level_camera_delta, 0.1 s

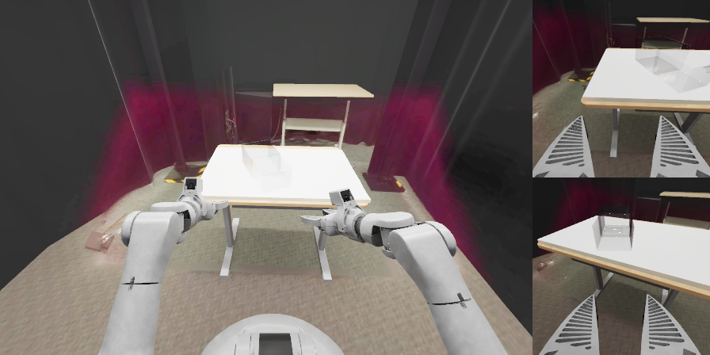R 172 532 566, -30 57 76, 93 0 37, 80. L -209 514 613, 0 55 84, 100 0 0, 119. Base. Camera 597, 0 55 84, 100 0 0

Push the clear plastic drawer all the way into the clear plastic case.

R500501500500500500499 L500500500 B503501501
